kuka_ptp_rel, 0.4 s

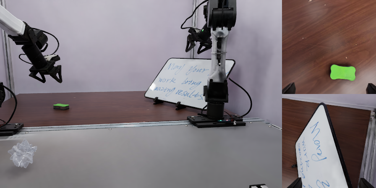R joints -19 88 91 -60 -29 -26, 377 -448 272, 61 30 -74, 30 -94 -13, 76. L joints -19 78 53 -30 8 7, 322 259 135, 48 -33 -81, -49 -87 6, 93. Camera -802 14 270, 97 -15 -18, -15 -99 0

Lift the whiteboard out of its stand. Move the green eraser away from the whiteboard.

R: PTP_REL {A1 -0.30, A2 0.97, A3 0.95, A4 -1.15, A5 0.75, A6 -0.87}
R: GRIP(74.8)
L: PTP_REL {A1 -2.77, A2 6.29, A3 0.49, A4 -1.09, A5 -1.95, A6 0.08}
